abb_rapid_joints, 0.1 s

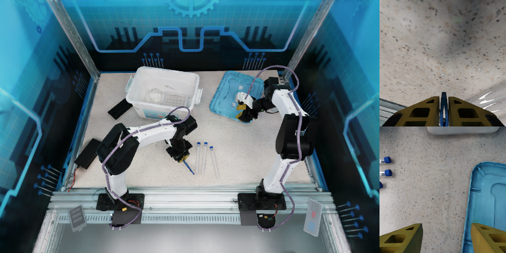R joints -5 109 84 -59 -43 -81, 383 -226 132, 15 68 -72, 98 -20 1, 40. L joints -47 107 71 -57 16 -83, 184 39 47, -22 -14 -96, 59 -80 -2, 5. Camera -165 2 959, 50 0 -87, 0 -100 0
T_ROB_R: MoveAbsJ [-5.4,108.6,84.1,-59.1,-43.3,-80.8], vmax, fine, tool0;
T_ROB_R: g_MoveTo 40.4;
T_ROB_L: MoveAbsJ [-47.2,106.8,71.3,-57.1,15.5,-83.5], vmax, fine, tool0;
T_ROB_L: g_MoveTo 5.3;

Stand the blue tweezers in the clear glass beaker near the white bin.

T_ROB_R: g_MoveTo 40.3;
T_ROB_L: MoveAbsJ [-47.4,105.3,72.4,-58.5,15.1,-83.6], vmax, fine, tool0;
T_ROB_L: g_MoveTo 0.0;
